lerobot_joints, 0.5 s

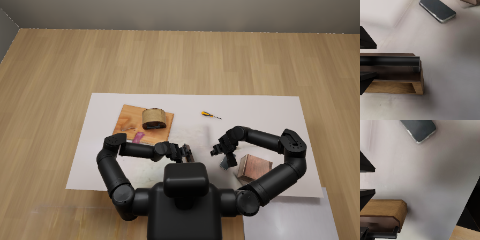R joints 85 -120 -56 -113 46 -42 28, 287 -195 191, -9 28 -95, -29 91 30, 24. L joints 111 143 64 -115 -31 17 -34, 301 -24 126, 15 -47 -87, -27 82 -50, 33. Camera 6 3 1375, 40 2 -92, 1 -100 -2
{"right_j1.pos": 84.8, "right_j2.pos": -120.1, "right_j3.pos": -55.9, "right_j4.pos": -112.5, "right_j5.pos": 46.3, "right_j6.pos": -42.0, "right_j7.pos": 28.3, "right_grip.pos": 23, "left_j1.pos": 111.2, "left_j2.pos": 142.7, "left_j3.pos": 63.8, "left_j4.pos": -114.7, "left_j5.pos": -31.1, "left_j6.pos": 17.4, "left_j7.pos": -34.2, "left_grip.pos": 31}

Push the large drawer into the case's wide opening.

{"right_j1.pos": 84.8, "right_j2.pos": -120.1, "right_j3.pos": -55.9, "right_j4.pos": -112.5, "right_j5.pos": 46.3, "right_j6.pos": -41.9, "right_j7.pos": 28.3, "right_grip.pos": 24, "left_j1.pos": 111.5, "left_j2.pos": 143.4, "left_j3.pos": 63.7, "left_j4.pos": -113.8, "left_j5.pos": -31.3, "left_j6.pos": 17.0, "left_j7.pos": -33.8, "left_grip.pos": 0}
